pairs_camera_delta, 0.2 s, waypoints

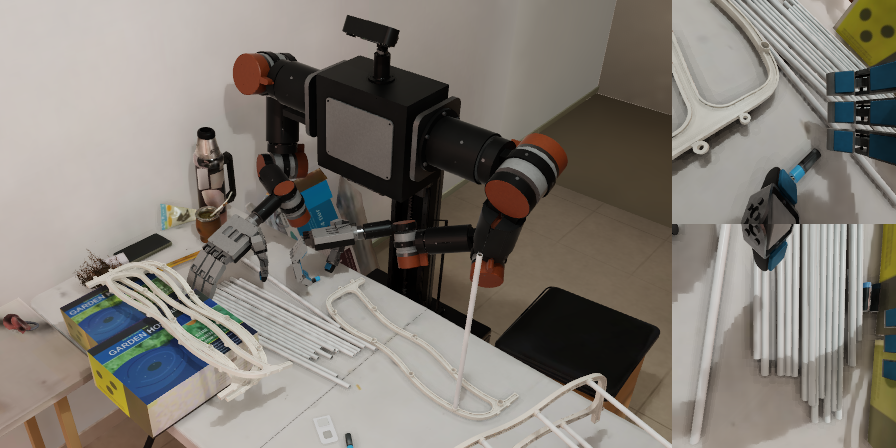R -264 162 2071, 13 71 69, 95 -28 10, 140, tips -101 -34 149, -163 -199 128, -134 -218 126, -104 -235 124. L -48 141 2145, 3 96 28, -80 19 -57, 52, tips -101 61 138, -106 126 140, -79 142 138, -50 153 133. Camera 1380, 0 -83 -56

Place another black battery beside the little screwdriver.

R: position x=+0 y=+0 z=+0 rotation rx=+0.0 ry=-0.1 rz=+0.0 grip=+2 thumb thumb_x=+0 thumb_y=-1 thumb_z=+0 index index_x=+1 index_y=+1 index_z=+0 middle middle_x=+1 middle_y=+1 middle_z=+1 ring ring_x=+0 ring_y=+0 ring_z=+0 | L: position x=-15 y=+12 z=+11 rotation rx=-0.2 ry=-0.1 rz=+0.0 grip=+2 thumb thumb_x=+0 thumb_y=+0 thumb_z=+0 index index_x=+0 index_y=-1 index_z=+0 middle middle_x=+0 middle_y=-1 middle_z=+0 ring ring_x=+0 ring_y=-1 ring_z=+0
